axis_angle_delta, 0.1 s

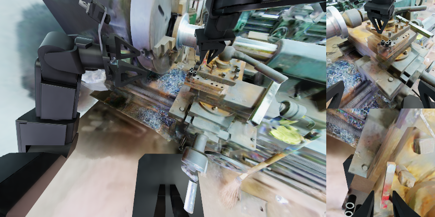R 555 -125 1153, 5 -7 -100, -2 -100 7, 23. L 481 101 1198, 29 -89 -35, -95 -31 -1, 100. Base. Camera 220 26 1376, 50 2 -87, 1 -100 -1

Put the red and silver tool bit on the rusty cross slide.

right position: 0.1 -0.2 -0.4; rotation: -0.02 -0.91 -0.41 0.3; gripper: 2.4
left position: 0.0 0.0 0.0; gripper: 9.9
base: 0.0 0.0 0.0
